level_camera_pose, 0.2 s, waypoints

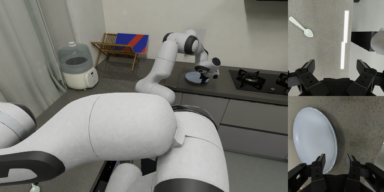R 532 749 1294, 0 82 57, 0 57 -82, 45. L -385 519 268, 2 100 1, 97 -2 -22, 85. Camera 816, 0 58 81, 100 0 0
R633687574500582557500557418045 L404630317502600501597498478085

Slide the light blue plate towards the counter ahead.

R635690577500582557500557418021
